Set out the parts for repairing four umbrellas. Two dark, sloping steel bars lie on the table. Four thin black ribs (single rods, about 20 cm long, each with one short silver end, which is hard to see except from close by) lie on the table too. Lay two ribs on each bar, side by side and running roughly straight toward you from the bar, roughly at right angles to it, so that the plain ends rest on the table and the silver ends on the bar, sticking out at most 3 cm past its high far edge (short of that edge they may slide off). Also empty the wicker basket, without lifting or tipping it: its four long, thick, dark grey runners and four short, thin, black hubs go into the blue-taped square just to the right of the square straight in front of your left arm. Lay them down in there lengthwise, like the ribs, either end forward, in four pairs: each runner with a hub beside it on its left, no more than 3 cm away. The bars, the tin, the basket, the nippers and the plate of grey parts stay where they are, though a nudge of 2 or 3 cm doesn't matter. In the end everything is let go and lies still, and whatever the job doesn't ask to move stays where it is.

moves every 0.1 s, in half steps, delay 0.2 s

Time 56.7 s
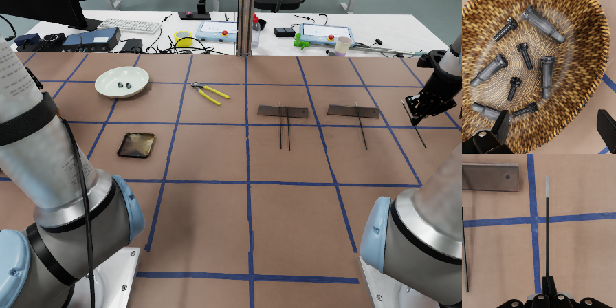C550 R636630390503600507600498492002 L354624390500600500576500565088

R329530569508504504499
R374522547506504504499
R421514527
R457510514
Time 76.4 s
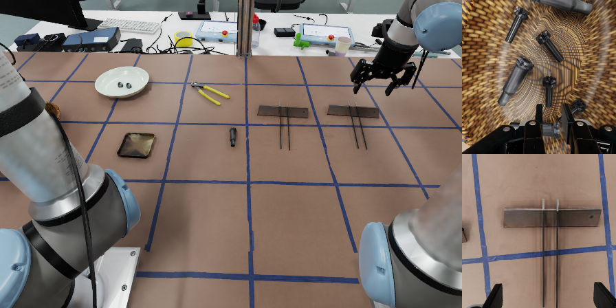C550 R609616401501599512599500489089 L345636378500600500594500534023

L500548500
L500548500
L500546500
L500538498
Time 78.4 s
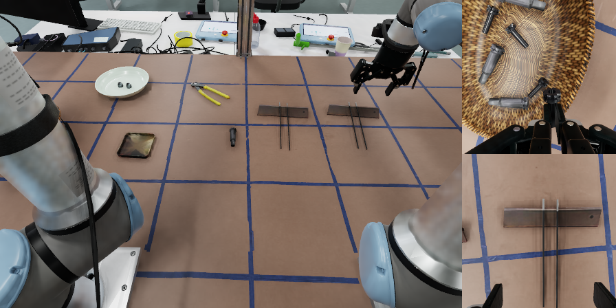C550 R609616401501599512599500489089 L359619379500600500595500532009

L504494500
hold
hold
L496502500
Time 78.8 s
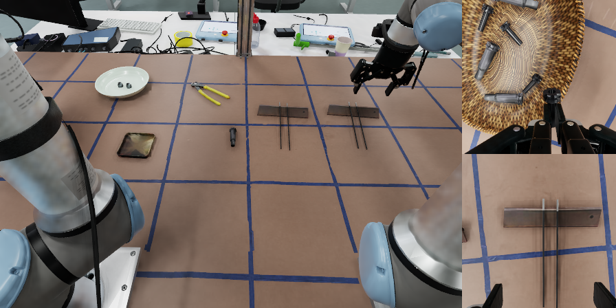C550 R609616401501599512599500489089 L361618379500600500595500532009

L496504500
L496504500
L496504500
hold
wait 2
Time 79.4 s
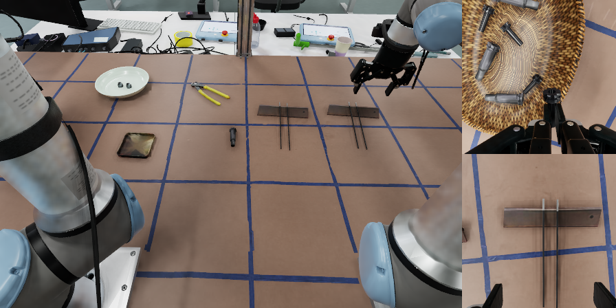C550 R609616401501599512599500489089 L360618379500600500595500532008

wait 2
L510500506
L533504523500502500500
L570510547500506500500
L617518573500510500500
L666524597500514500500
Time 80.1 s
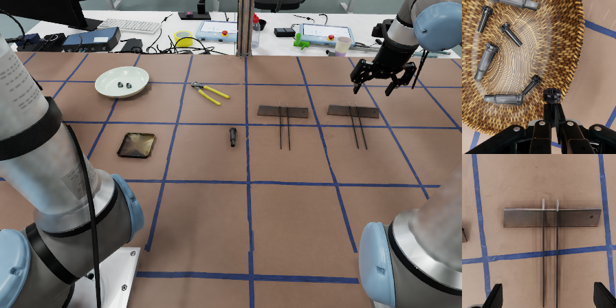C550 R609616401501599512599500489089 L362618380500600500595500532008

L719532611500516500500
L684526589500514500500
L720530587500516502500
L757536580500518502500
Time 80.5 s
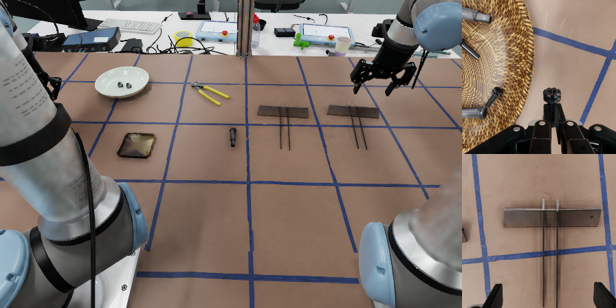C550 R609616401501599512599500489089 L382622392501600500596500526008

L713528562500514502500
L756534552500518500500
L790540534500520500500
L737532523500516500500
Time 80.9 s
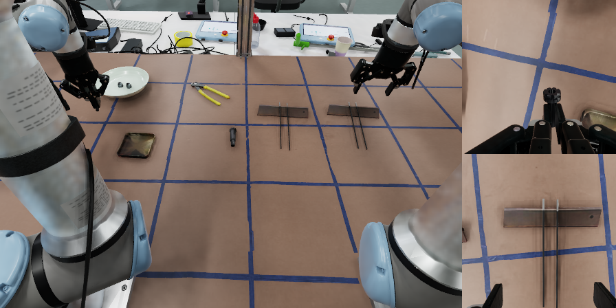C550 R609616401501599512599500489089 L409626401500600500598500520008

L772538505500518500500
L700528496500514500500
L735532479502516500500
L761536458502518500500
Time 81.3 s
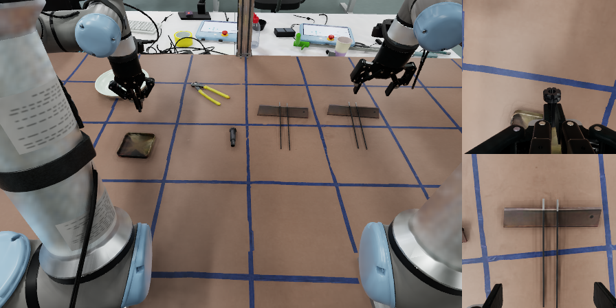C550 R609616401501599512599500489089 L441630403500600499599500512008

L713530461502514500500
L728532443500514500500
L723534431500514500500
L719534421500514500500
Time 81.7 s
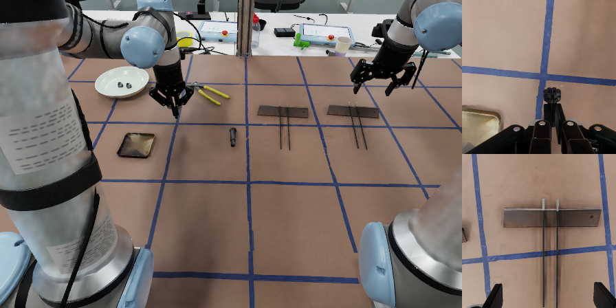C550 R609616401501599512599500489089 L468634399500600500600500506008

L695530420500514500500
L651524434500510500500
L600514454500508500500
L559508472
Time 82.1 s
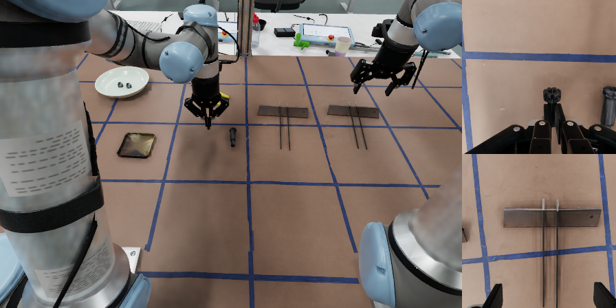C550 R609616401501599512599500489089 L494638389500600500600500500008

L529504485
L516500493
L508500498
L504500500
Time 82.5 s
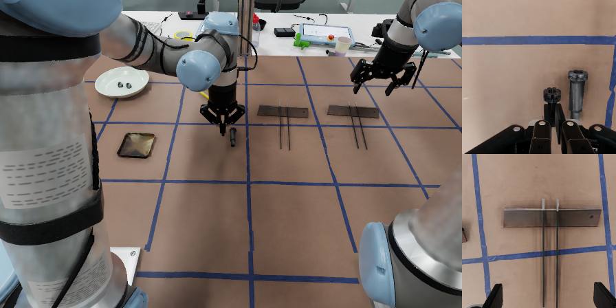C550 R609616401501599512599500489089 L499639387500600500600500498008

hold
hold
hold
hold
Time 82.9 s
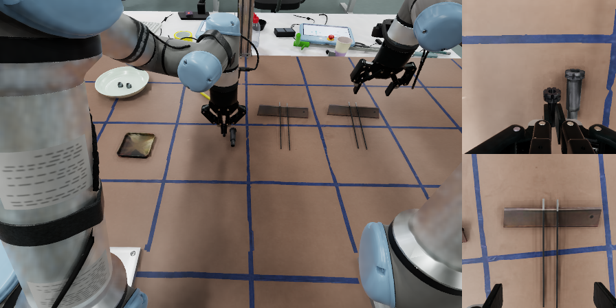C550 R609616401501599512599500489089 L500639387500600500600500498008

L500512500
L500524498
L500534498
L498544496
L498546496
L498538496
L498530496
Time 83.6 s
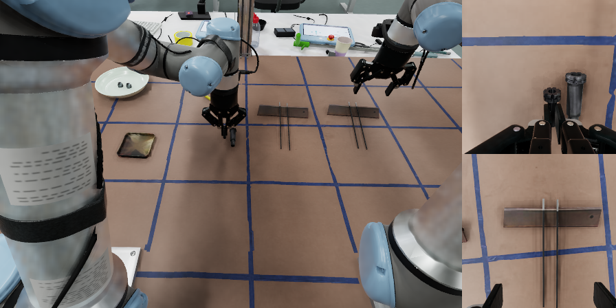C550 R609616401501599512599500489089 L500643387500600500600500498008

L498520496500498500505
L498514496500498500505
L498510496500498500505
L498506496500500500505
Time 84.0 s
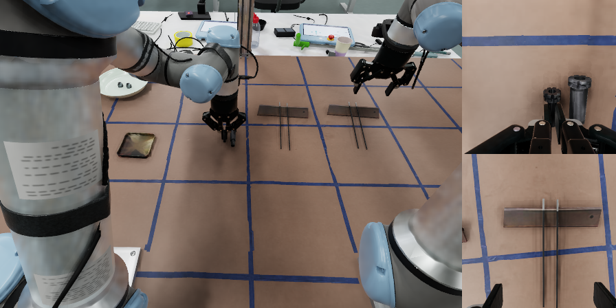C550 R609616401501599512599500489089 L500646387500600500600500498008

L498458496
L498410498
L478376497
L460356502
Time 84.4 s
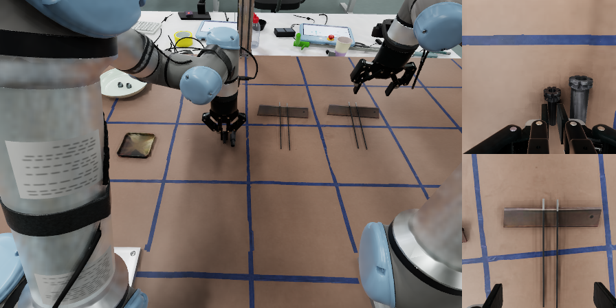C550 R609616401501599512599500489089 L500645386500600500600500499013

L430368501500500500519
L408384500500500500519
L422418499500500500519
L442446500500500500519
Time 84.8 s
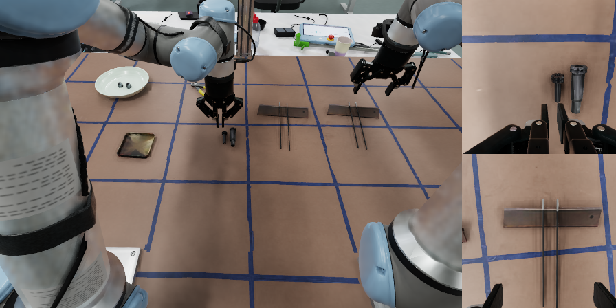C550 R609616401501599512599500489089 L493627387500600500600500498020

L466472497498500500505
L482486499
L490492498
L494496498
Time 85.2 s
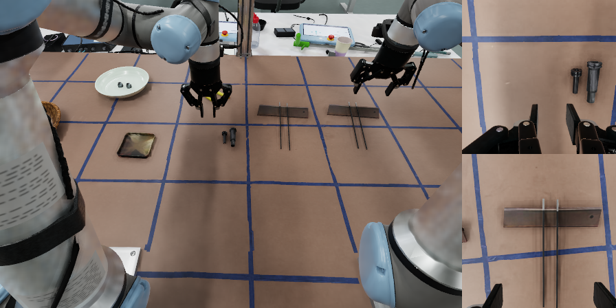C550 R609616401501599512599500489089 L488623387500600500600500498032

L498496500
hold
hold
hold
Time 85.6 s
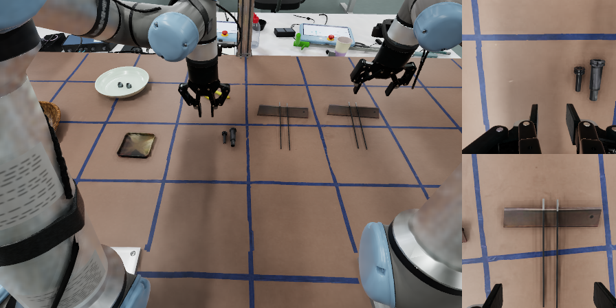C550 R609616401501599512599500489089 L487622386500600499600500498032

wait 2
L492502504502496500500
L465504515502486500500
L421508533500470500500
L368512549500452500500
L312516562500432500500
L261520568500414500500
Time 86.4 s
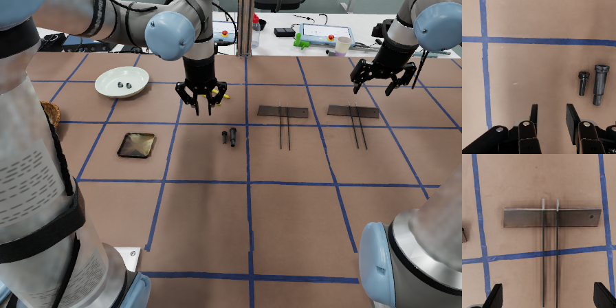C550 R609616401501599512599500489089 L482622389500600500600500506032

L300518550500428500500
L266520543500418500500
L233522529500406500500
L280518517500424500500
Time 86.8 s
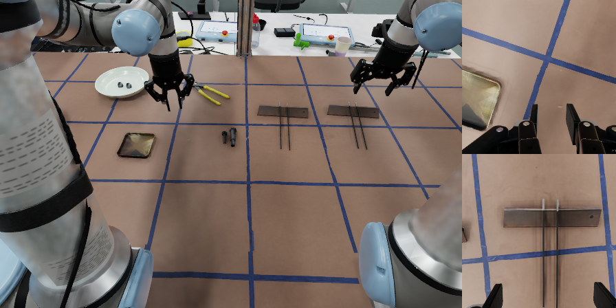C550 R609616401501599512599500489089 L457624397500600500593500537032

L242522502500410500500
L213524479500398500500
L267520477498418500500
L238522452498406500500
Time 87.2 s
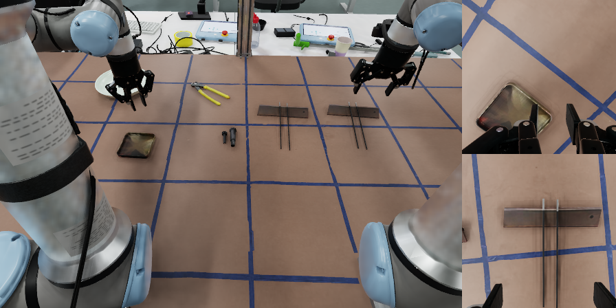C550 R609616401501599512599500489089 L427626400500600500574500568032

L225524427498398500500
L279518435500418500500
L264520411500410500500
L265522391500406500500
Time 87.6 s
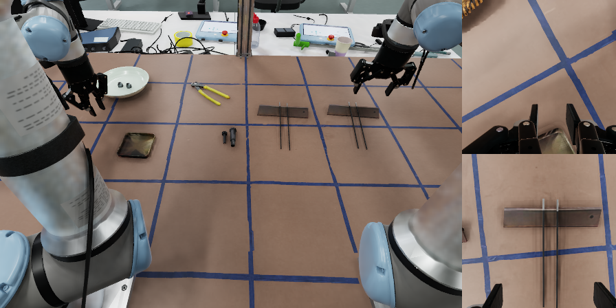C550 R609616401501599512599500489089 L395629394500600500541500591032

L316518409500426500500
L316518393500422500500
L327518385500424500500
L335516381500424500500
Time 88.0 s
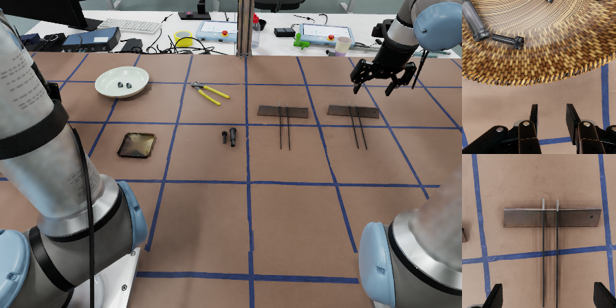C550 R609616401501599512599500489089 L367631382500600500504500600032

L357516386500432500500
L392512408500448500500
L431508437500466500500
L460506462500480498500
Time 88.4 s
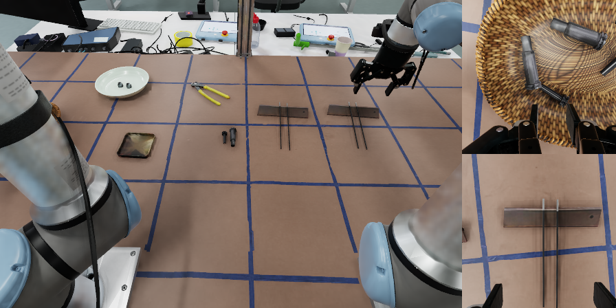C550 R609616401501599512599500489089 L349633369500600500476500597032

L481504479500490498500
L492502490
L498502494
L500502496
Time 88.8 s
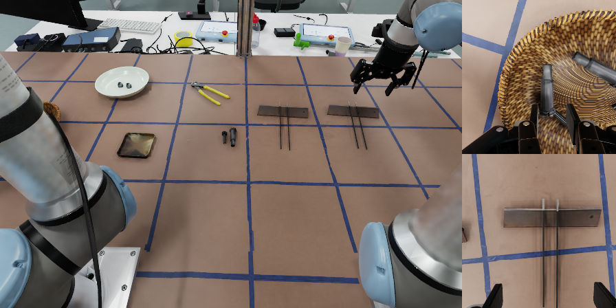C550 R609616401501599512599500489089 L345633366500600500470500596032

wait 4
L502514500
L502526500
L502536500
L502544502
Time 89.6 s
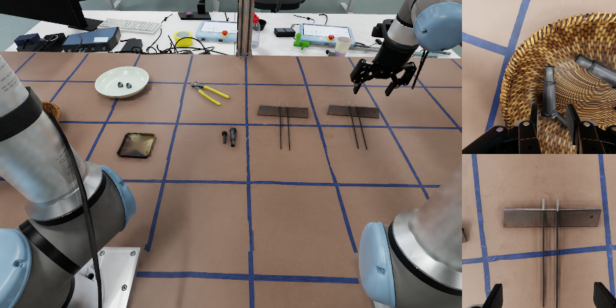C550 R609616401501599512599500489089 L345634365501600500470500595032

L502540502
L500542502
L500544502
L500546502
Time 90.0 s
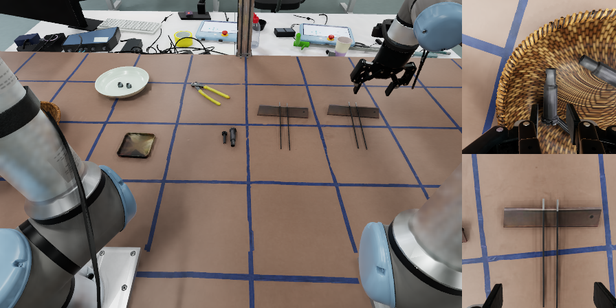C550 R609616401501599512599500489089 L345639365501600500470500595032

L502544500
L502536500
L502528500
L500518500500500502468
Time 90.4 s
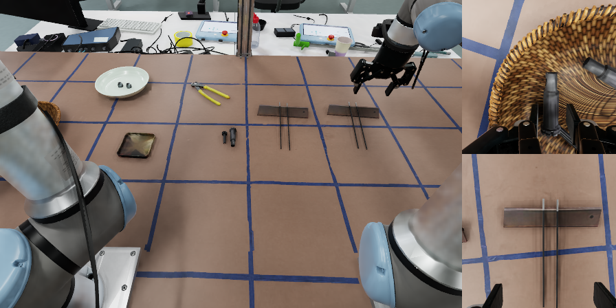C550 R609616401501599512599500489089 L345645365501600500470500595032

L500512502500500502468
L500506502500500502468
hold
L500454500500500500482
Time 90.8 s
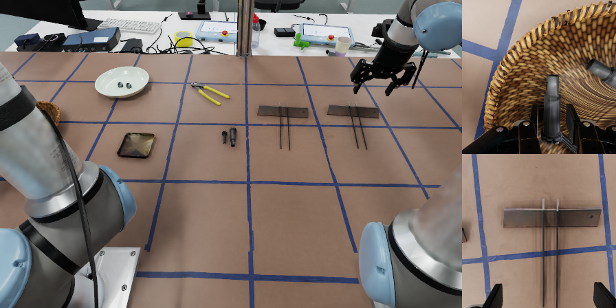C550 R609616401501599512599500489089 L345646365500600500470500595017

L502408500500500500483
L524368501500500500483
L544342502
L582344501
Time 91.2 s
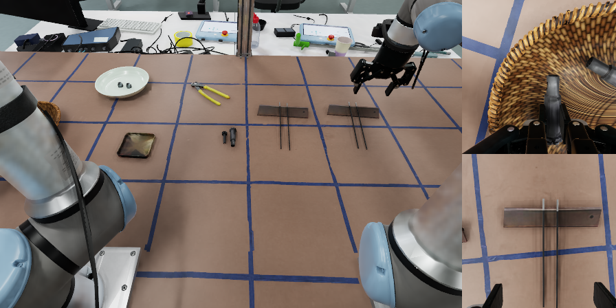C550 R609616401501599512599500489089 L346640365500600500470500595017

L612352500
L594390500
L570428499
L540460500
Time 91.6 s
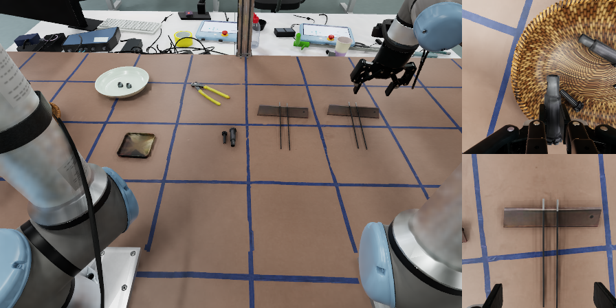C550 R609616401501599512599500489089 L357621365500600500469500595017

L522480499
L510490500
L506494500
L502496500
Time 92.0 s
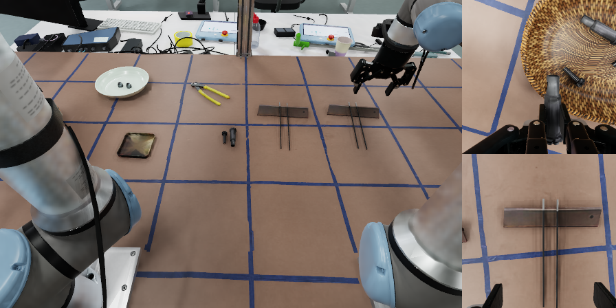C550 R609616401501599512599500489089 L360618365500600500469500595017

hold
hold
hold
hold
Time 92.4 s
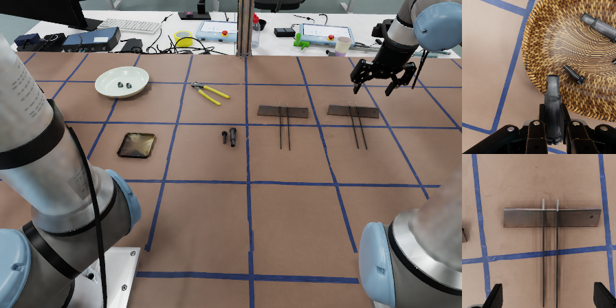C550 R609616401501599512599500489089 L361617365500600500470500595017

L504502506500504500490
L523506519500512500490
L552510540500524500490
L589516562500540500490
L631520583500556500490
L674526599500572500490
L716532605500586500490
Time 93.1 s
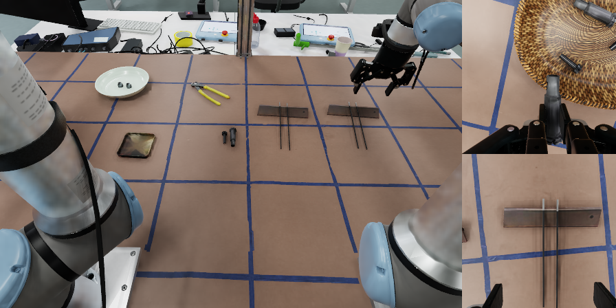C550 R609616401501599512599500489089 L368619370500600500481500598017

L754536604500598500490
L707530578500578500490
L731532565500586500490
L758534550500594500490
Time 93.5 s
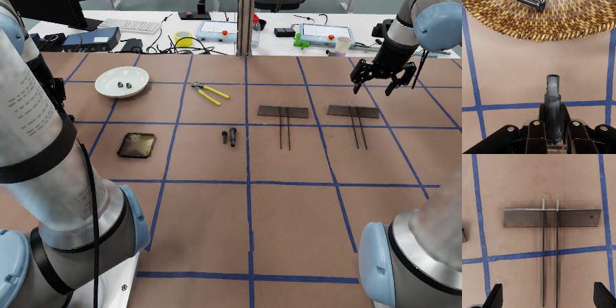C550 R609616401501599512599500489089 L397623384500600500520500598017

L710528536500576500490
L743532520500586500490
L770536501500594500490
L718530495500576500490
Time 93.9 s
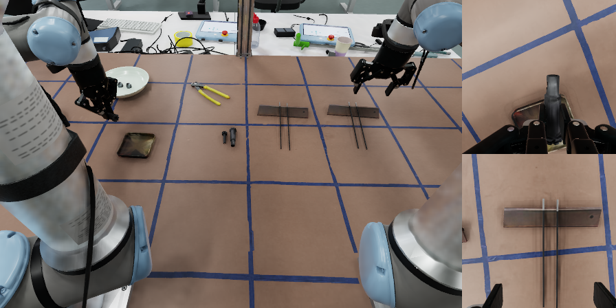C550 R609616401501599512599500489089 L421626389500600500549500587017

L747534474502584500490
L760536452502590500490
L708530456502572500490
L723534433500578500490
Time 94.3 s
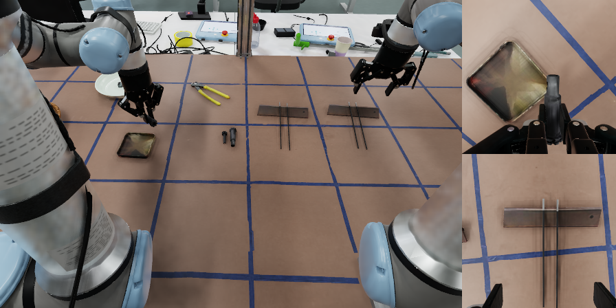C550 R609616401501599512599500489089 L451630388500600500576500565017

L725536413500580500490
L732538395500586500490
L679528413500566500490
L666528407500564500490
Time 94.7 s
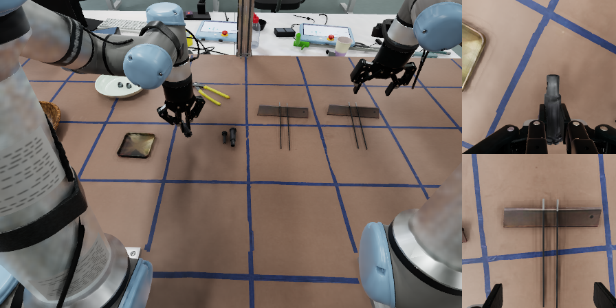C550 R609616401501599512599500489089 L478634379500600500593500536017

L643524410500556500490
L625522415500550500490
L597518430500540500490
L566512451500528500490
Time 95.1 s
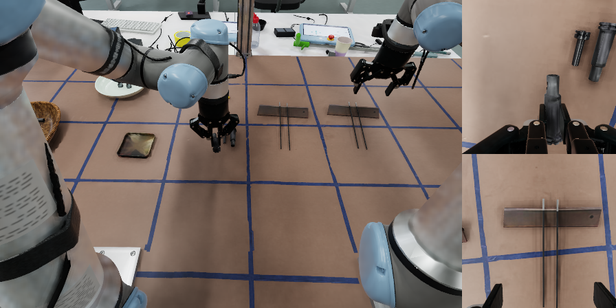C550 R609616401501599512599500489089 L500637367500600500600500508017

L539508470500516500490
L519504485500508500490
L510502494
L504502498
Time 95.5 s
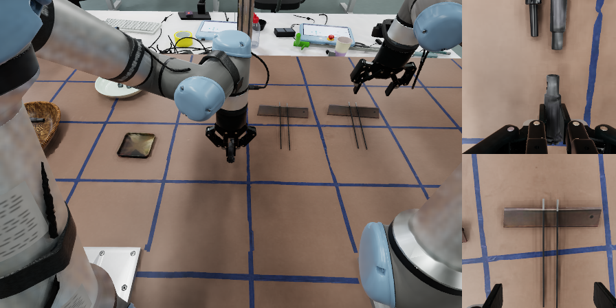C550 R609616401501599512599500489089 L506638363500600500600500499017

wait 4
L500512500
L500524500
L500534500
L500544498
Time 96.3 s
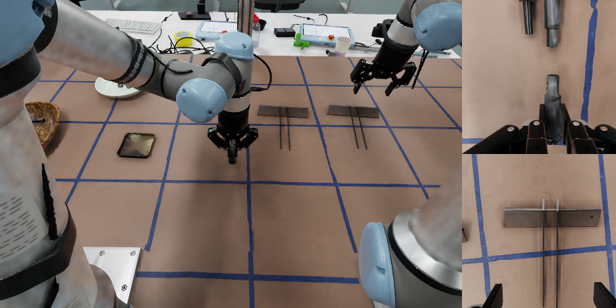C550 R609616401501599512599500489089 L506639363500600500600500498017

L500546498
L498538498
L498530498
L498520498500500502514
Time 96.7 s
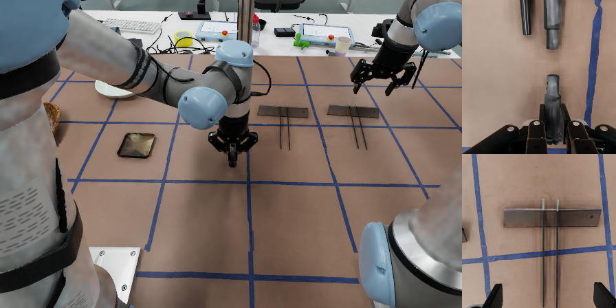C550 R609616401501599512599500489089 L507644363500600500600500498017

L498512498500500502507
L498506498500500502507
L498504498498500500507
L498456498
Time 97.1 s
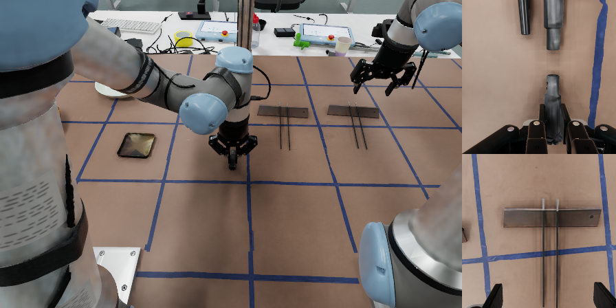C550 R609616401501599512599500489089 L507646363500600500600500498023

L498408498
L480374503
L460356508
L432366511
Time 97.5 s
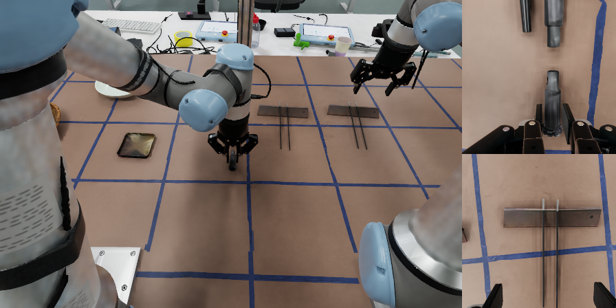C550 R609616401501599512599500489089 L506641362500600499600500498024

L410382514
L424416511
L444446508
L466470505
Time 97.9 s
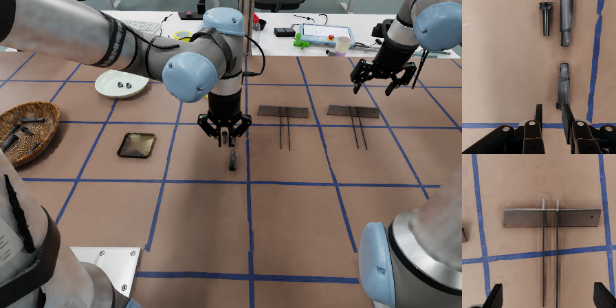C550 R609616401501599512599500489089 L498625363500600499600500498024

L482486503
L492494500
hold
L504502500
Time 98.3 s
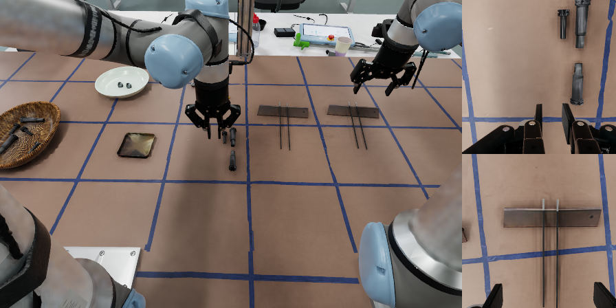C550 R609616401501599512599500489089 L493621364500600499600500498024

L506504500
L506504500
L506504500
L506504500
hold
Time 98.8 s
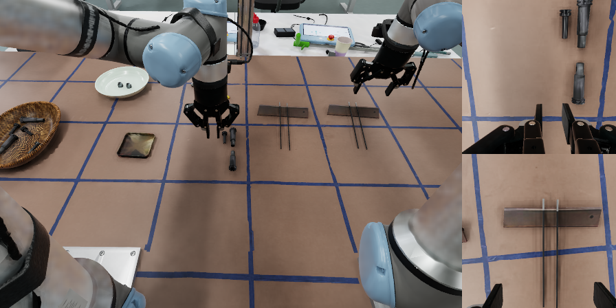C550 R609616401501599512599500489089 L494621364500600499600500498024

hold
hold
hold
hold
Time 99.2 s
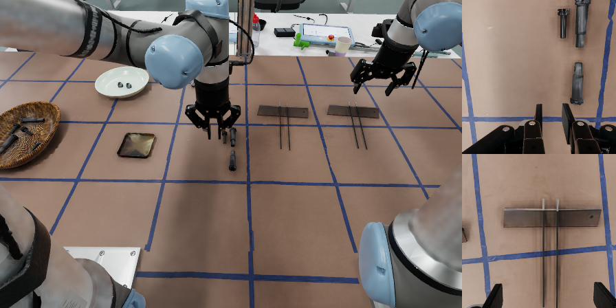C550 R609616401501599512599500489089 L494622364500600499600500498024

hold
L494498504
L481500515
L461502530502504500500
L436504547502506500500
L409508566502510500500
L379512579500512500500
L351516590500514500500
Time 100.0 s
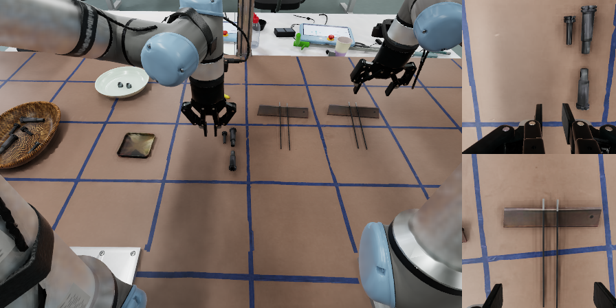C550 R609616401501599512599500489089 L489622368500600500600500497024

L324518595498516500500
L296520596500518500500
L272520593500518500500
L249522584500520500500
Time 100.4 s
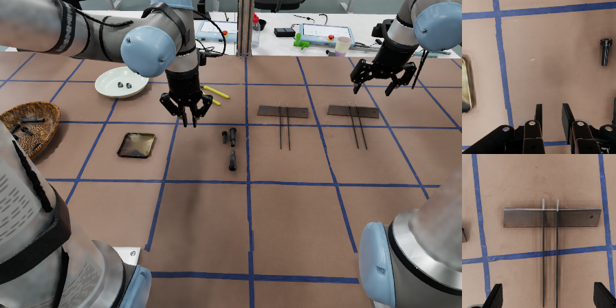C550 R609616401501599512599500489089 L471623379500600500600500490024

L302518560500516500500
L292518548500516500500
L277518535500518500500
L251520524500518500500
